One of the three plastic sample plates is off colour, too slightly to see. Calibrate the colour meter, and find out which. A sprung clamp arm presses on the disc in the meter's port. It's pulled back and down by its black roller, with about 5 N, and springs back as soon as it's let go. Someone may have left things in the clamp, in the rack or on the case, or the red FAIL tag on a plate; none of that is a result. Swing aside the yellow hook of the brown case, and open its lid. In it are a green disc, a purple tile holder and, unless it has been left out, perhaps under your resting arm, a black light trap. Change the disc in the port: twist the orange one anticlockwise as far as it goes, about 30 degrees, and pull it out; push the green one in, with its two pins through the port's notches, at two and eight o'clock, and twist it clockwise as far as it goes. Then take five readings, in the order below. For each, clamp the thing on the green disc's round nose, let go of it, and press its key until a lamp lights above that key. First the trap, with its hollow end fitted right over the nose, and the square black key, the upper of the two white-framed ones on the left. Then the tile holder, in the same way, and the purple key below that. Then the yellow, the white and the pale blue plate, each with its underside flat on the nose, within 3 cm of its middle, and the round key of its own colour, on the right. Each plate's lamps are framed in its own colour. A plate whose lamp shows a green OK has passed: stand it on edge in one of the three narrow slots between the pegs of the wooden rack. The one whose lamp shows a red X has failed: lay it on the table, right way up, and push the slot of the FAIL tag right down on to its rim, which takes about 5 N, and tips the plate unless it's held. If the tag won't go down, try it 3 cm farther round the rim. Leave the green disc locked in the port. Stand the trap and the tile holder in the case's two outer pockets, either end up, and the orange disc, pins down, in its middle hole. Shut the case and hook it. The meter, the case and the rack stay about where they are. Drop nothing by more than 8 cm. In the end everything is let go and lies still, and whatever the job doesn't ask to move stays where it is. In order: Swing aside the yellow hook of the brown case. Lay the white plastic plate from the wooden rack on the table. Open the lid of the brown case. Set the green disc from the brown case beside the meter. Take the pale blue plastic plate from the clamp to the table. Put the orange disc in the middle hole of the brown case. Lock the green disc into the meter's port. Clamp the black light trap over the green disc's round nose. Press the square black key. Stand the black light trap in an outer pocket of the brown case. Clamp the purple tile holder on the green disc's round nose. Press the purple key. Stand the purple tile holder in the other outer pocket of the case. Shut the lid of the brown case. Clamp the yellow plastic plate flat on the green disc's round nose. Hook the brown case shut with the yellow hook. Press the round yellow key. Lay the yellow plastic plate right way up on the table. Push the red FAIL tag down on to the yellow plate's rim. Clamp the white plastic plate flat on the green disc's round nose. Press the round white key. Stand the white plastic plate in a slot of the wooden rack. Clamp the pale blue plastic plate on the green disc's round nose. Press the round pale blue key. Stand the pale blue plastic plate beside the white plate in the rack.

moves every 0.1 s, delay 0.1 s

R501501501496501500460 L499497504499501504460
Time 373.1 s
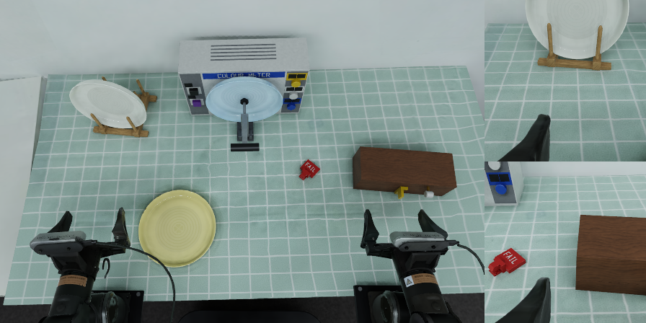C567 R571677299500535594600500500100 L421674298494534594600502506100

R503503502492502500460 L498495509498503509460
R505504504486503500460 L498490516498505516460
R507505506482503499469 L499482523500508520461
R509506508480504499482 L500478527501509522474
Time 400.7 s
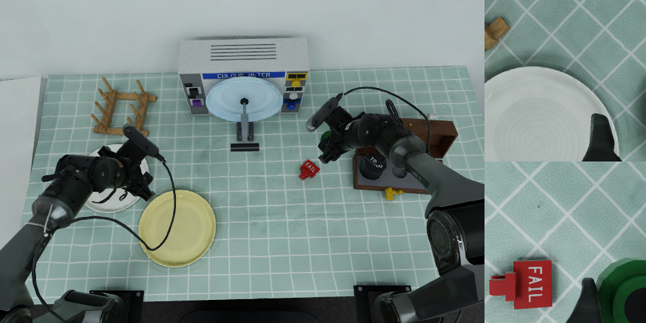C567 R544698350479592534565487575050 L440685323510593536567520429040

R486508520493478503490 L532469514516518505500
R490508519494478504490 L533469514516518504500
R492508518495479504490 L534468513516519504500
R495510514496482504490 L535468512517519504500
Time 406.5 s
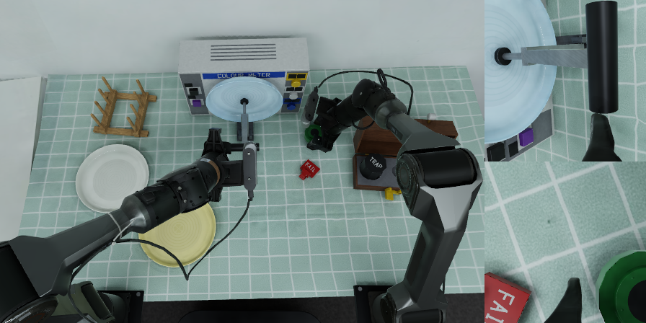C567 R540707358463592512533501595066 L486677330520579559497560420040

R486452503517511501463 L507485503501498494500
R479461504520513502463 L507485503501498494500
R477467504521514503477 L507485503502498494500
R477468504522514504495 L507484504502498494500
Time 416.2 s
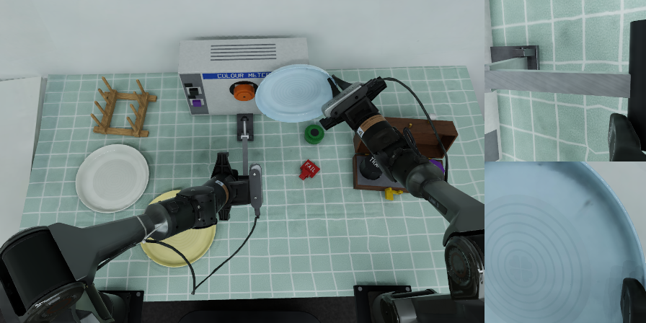C567 R542659367463520591579455542003 L489694323521582553500554416018

L507500495
L507500495
L507499496
L507499496
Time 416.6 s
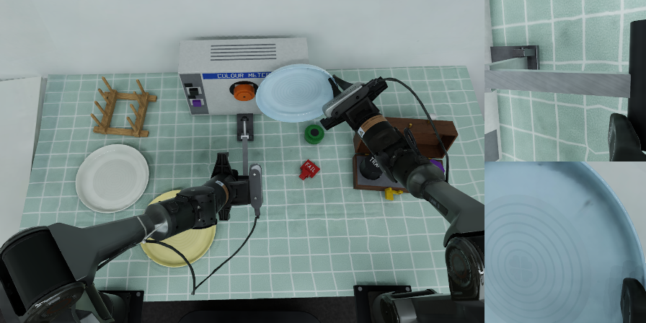C567 R542659367463520591579455542003 L489694323521582553500554416018

L507499496
L507499495
L507499496
R501507495496502500498 L506499496
R501515490492504500498 L506500496
R503523483486508499498 L507499496
R504526477482510499498 L507499496
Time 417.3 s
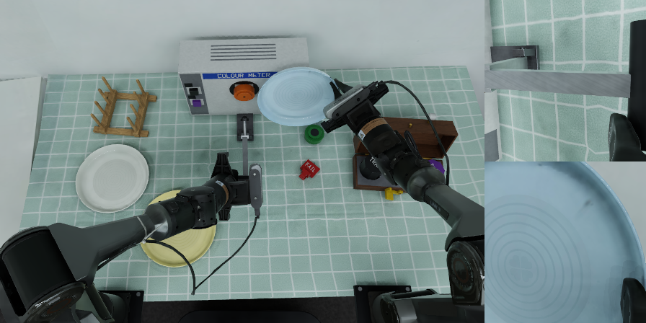C567 R543663364467527591581459541003 L489694323521582553500554416018

R506526474480510499498 L506499496
R507525472479509499498 L506499496
R507524471478508500498 L507499496
R507523469477507501498 L506500496
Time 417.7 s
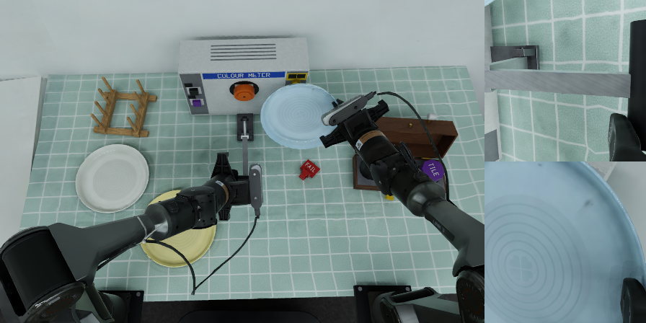C567 R546670355478547586586468540003 L489694323521582553500554416018

R507524468477505502498 L506499496
R507524467476504502498 L506499496
R506524467476502503498 L507499496
R505525466476501504498 L507499496
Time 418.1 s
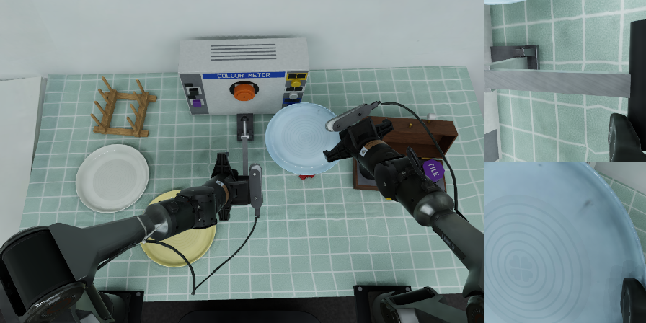C567 R549678344482568571590481540003 L489694323521582553500554416018

R504524466477501506498 L506500496
R505525466478501506498 L506500496
R504527465478500506498 L506499496
R503530463477500507498 L506499496
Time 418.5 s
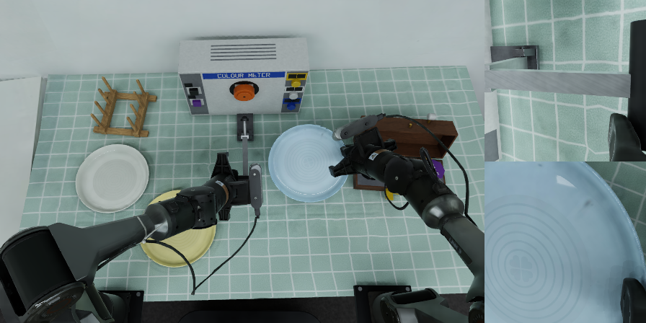C567 R552685333479582554592498540003 L489694323521582553500554416018

R500521473484499505498 L506500496
R499523472483499505498 L506499496
R499527469481499506498 L506499496
R499523474484499504498 L507499496
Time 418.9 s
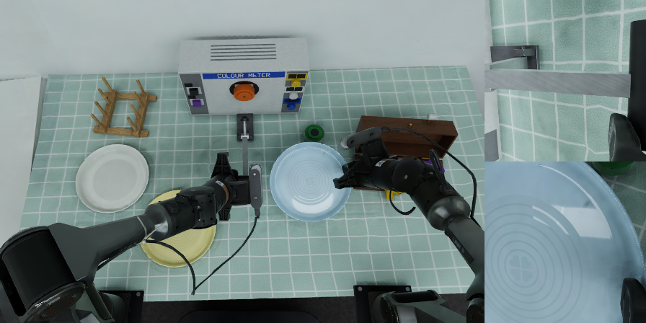C567 R553691325474588540592510537003 L489694323521582553500554416018

R497526471482498505498 L507499496
R497528467480498506498 L506500496
R497523472483498505498 L506499496
R496523469482498506498 L506499496
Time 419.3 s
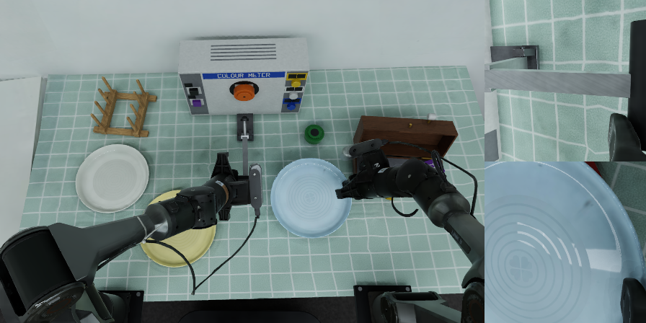C567 R553698317470592525592521534003 L489694323521582553500554416018

R496522469482499507498 L506500496
R496521470483499507498 L506500496
R495521474486498506498 L506499496
R495520479489498505498 L507499496
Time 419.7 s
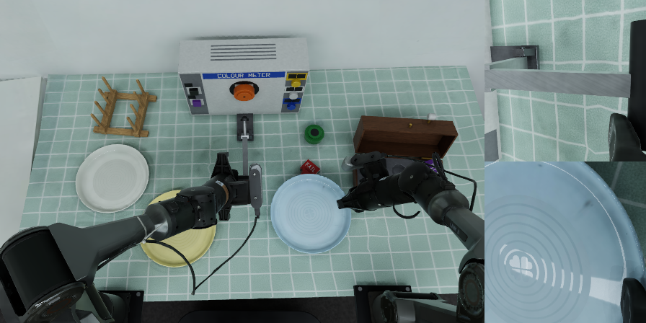C567 R553703310465593512591530528003 L489694323521582553500554416018

R495518482490498504498 L507499496
R496516485492498503498 L506499496
R497511489494498502498 L506499496
R497511492496498502498 L506499496
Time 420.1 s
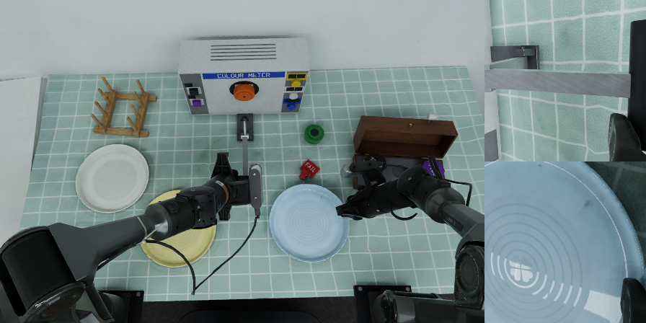C567 R553708306463593506590534526003 L489694323521582553501554416018

R497511494497498502498 L506499496
R497513494497498502498 L506499496
R497513494497498501498 L506499496
R498513494497498501498 L506500496
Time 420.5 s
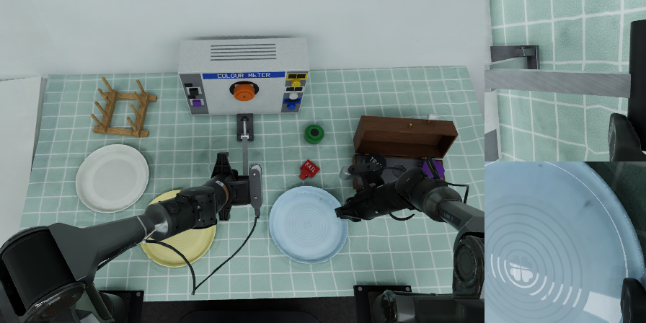C567 R553710306463593505590535526003 L489694323521582553501554416018

R497510494497498501498 L507499496
R497508494498497501498 L506499496
R498506494497497501498 L506499496
R498506493497497501498 L507499496
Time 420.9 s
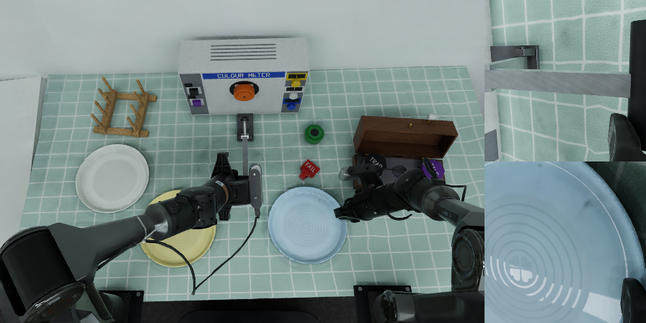C567 R552711306462592505590536526003 L489694323521582553501554416018

R498506493497498501498 L507499496
R499506494497498500498 L506499496
R499506494497498500498 L506500496
R499506494497498500498 L507499496
R499506494497498500498 L506499496
R499506493497498500498 L506499496
R499506493497498500498 L506499496
R498506493497498501498 L506499496
R498506493497497501498 L506499496
R499506493497497500498 L506499496
R499506493497497500498 L506499496
R499506494497498500498 L506499496
R499506493497498500498 L506499496
R499506493497498500498 L507499496
R499506493497498500498 L506499496
R499506493497498500498 L506499496
R499506493497498500498 L506499496
R499505494497498500498 L506499496
R499505494497498500519 L504514492498500498490
R499505494497498500519 L502528489496500498490
R499504495498498501512 L502527489496500498490
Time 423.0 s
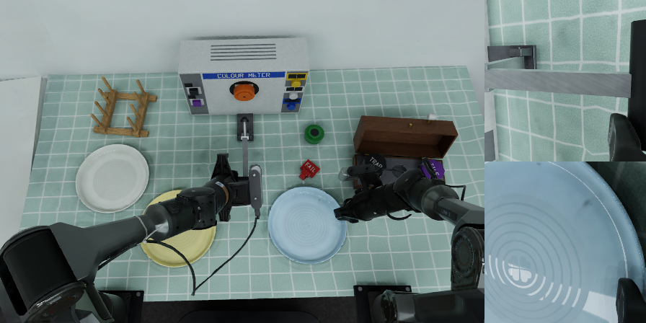C567 R552712306462592504590536525020 L489697322521583552501553415018

R498501496 L502530490496500498490
R498501496 L502532492496500499490
R504488497499498500500 L501525493496500499490
R509474498500497500500 L501514496
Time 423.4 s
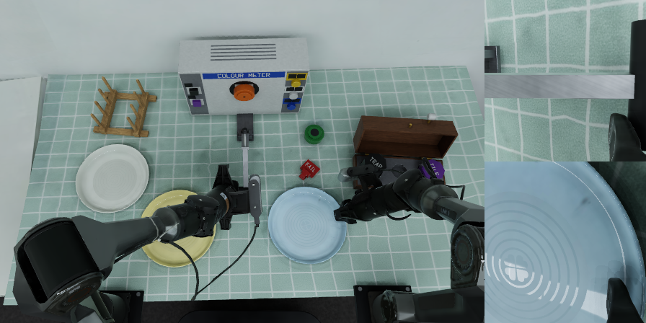C567 R553712305462592504590536526020 L489707320522584549501550414018

R504472507506493497540 L501506497
R497477517512489494540 L501503498
R490484523517487492530 L501503498
R487487527520486491511 L501503498
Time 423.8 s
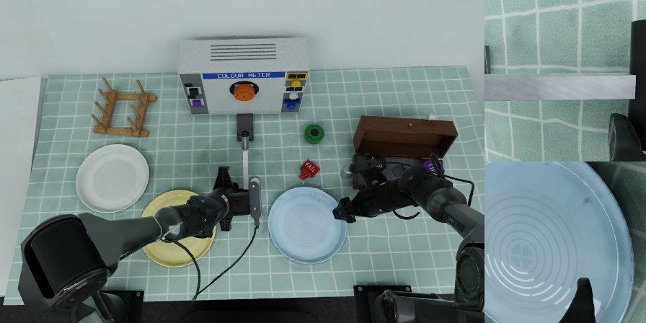C567 R553706308466594508588529537062 L489707320522584549501550413018

R486488530521486491500 L501503498
R484487531521486491500 L501503498
R483487530521486492500 L501503498
R483486530522486492500 L501503498
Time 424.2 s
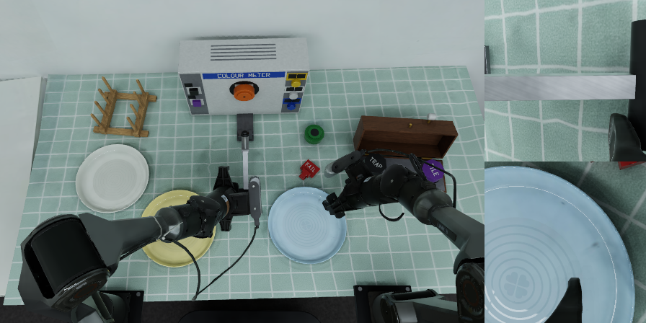C567 R548704316473594523583510555065 L489707320522584549501550413018

R483486530522486493500 L501503498
R483486529522486493500 L501503498
R482486528522485493500 L501503498
R482487527521485492500 L501503498
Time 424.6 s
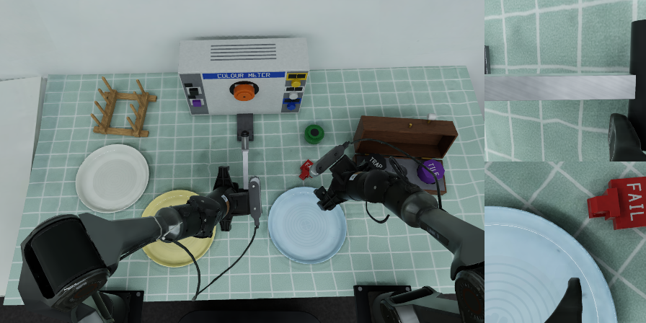C567 R543701324476588541574490567065 L489707319522584549501550413018

R481489526521484492500 L501503498
R481490525520484492500 L501502498
R480490525520485493500 L501502498
R480490524520484493500 L501502498
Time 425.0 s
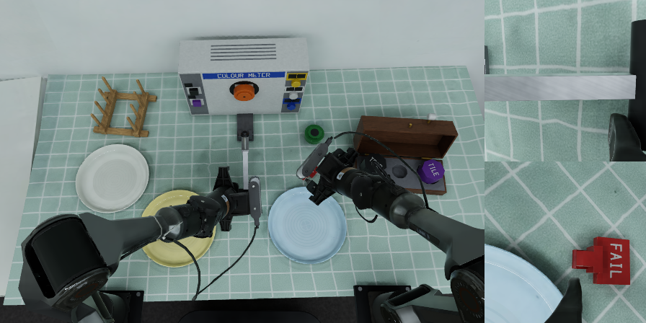C567 R537698332475579555561468573065 L489707319522585549502550413018

R479490524520484493500 L501502498
R479489523520484494500 L501502498
R478489523519484495500 L501502498
R478488523520484495500 L501502498
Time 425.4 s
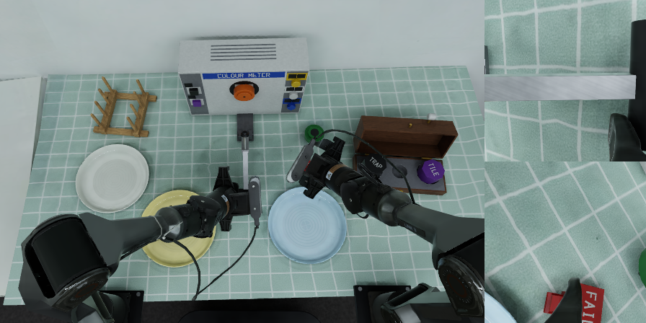C567 R531696339470569566544448574065 L489707319522585549502550413018

R477487523520484495500 L501502498
R476485523521484495500 L501502498
R476484523521484495500 L501502498
R476484523521483495500 L501502498
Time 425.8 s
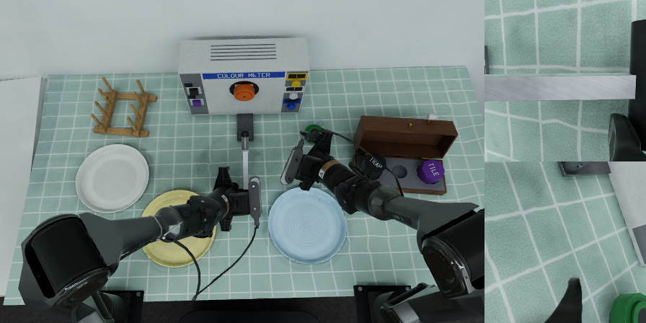C567 R525694346461556573529432568065 L489707319522585549502550413018

R476485523521483495500 L501502498
R477485522522484495500 L501502498
R478485522522484495500 L501502498
R478484521522484495500 L501502498
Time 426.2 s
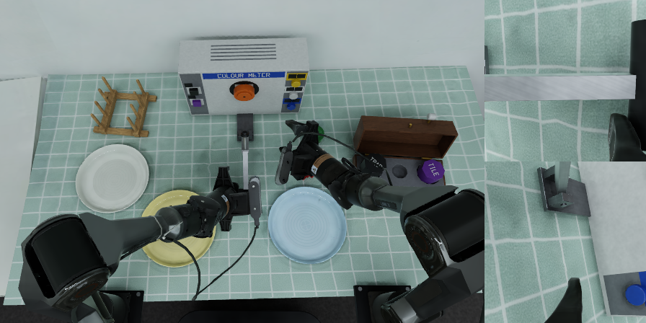C567 R518692352450543575513417555065 L489707319522585549502550413018

R477485521522484495500 L501502498
R476485520522485496500 L501502498
R477485519522485496500 L501502498
R477485518521485496500 L501502498
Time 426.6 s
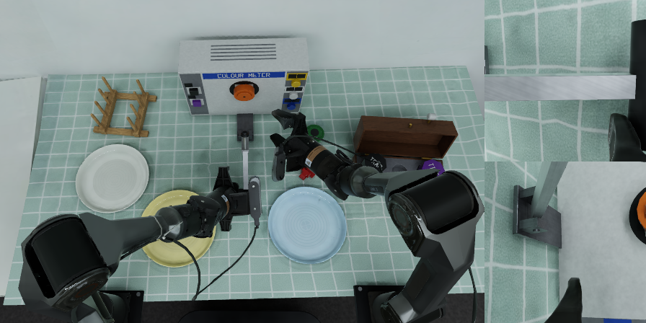C567 R511689358439529574500407537065 L489707319522585549502550413018

R478485517522485496500 L501502498
R479486515521486496500 L501502498
R485489510516490497500 L501502498
R487490509514491497500 L501502498
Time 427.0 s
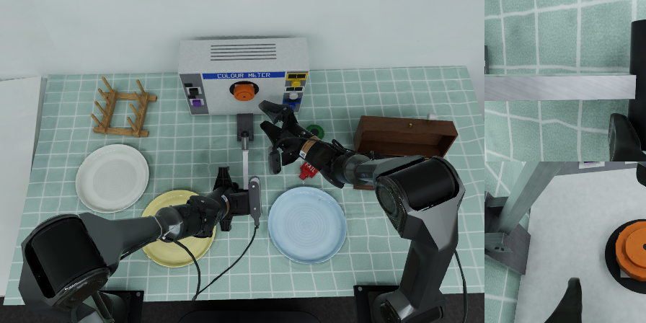C567 R504686362429517568492402516065 L489707319522585549502550413018

R488490509513492498500 L501502498
R489491509513492498500 L501502498
R491492507511493498500 L501502498
R492493507507496499500 L501502498
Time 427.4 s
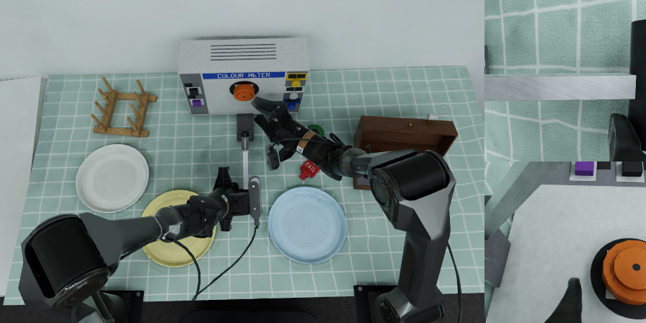C567 R501685364423511563489401504065 L489707319522585549502550413018

R493494507504498500500 L501502498
R493495508 L501502498
R492496508 L501502498
R494497506 L501502498
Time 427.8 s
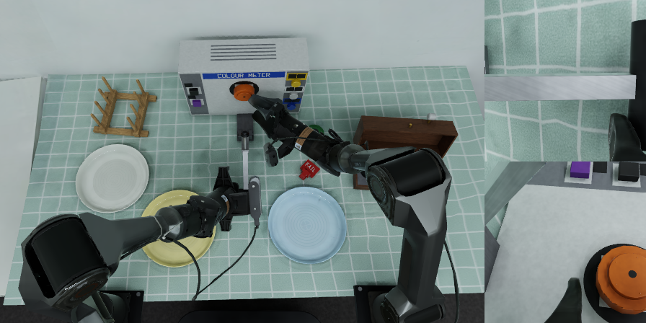C567 R499684366422509562489401501065 L489707319522585549502550413018

R495498504 L501502498
R497499503 L501502498
R498499503 L501502498
R498499503 L501502498
R498498503 L501502498
R498498503 L501502498
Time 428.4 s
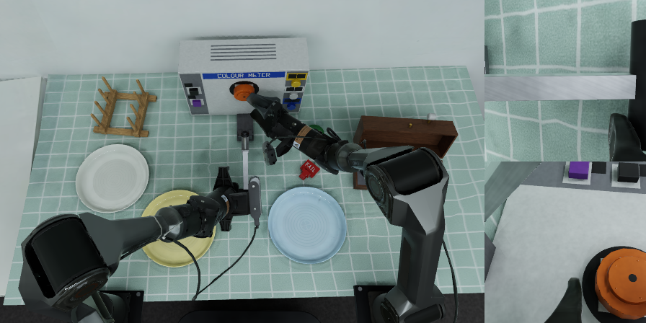C567 R498684367422509562488401500065 L489707319522585549502550413018

R498498502 L501502498
R498499502 L501502498
R498499502 L501502498
R499499502 L501502498
R499499501 L501502498
R499499501 L501502498
R499499501 L501502498
R499499501 L501502498
R499499501 L501502498
R499499501 L501502498
R499499502 L501502498
R499499501 L501502498
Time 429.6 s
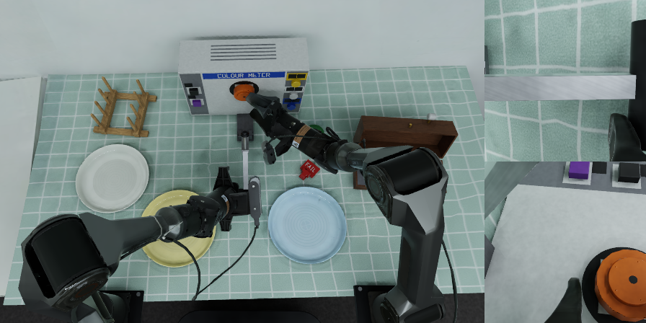C567 R498684367422509562488401500065 L489707319522585549502550413018

R500499501 L501502498
L501502498
L501502498
R497498507501500501500 L501502498
R494497512501500502500 L501502498
R492497513 L501502498
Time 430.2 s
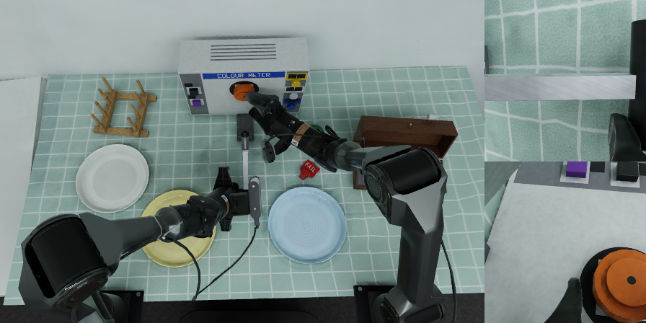C567 R497683369422508562489401499065 L489707319522585549502550413018

R492499510500500502500 L501502498
R492501507 L501502498
R493501506 L501502498
R494501506 L501502498
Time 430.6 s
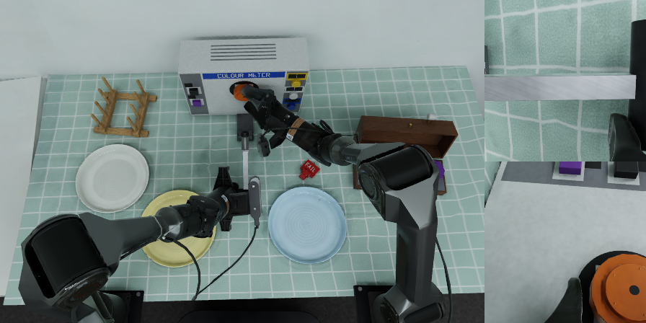C567 R494683372422507562490400499065 L489707319522585549502550413018

R494500507 L501502498
R494500507 L501502498
R496500505 L501502498
R499500503 L501502498
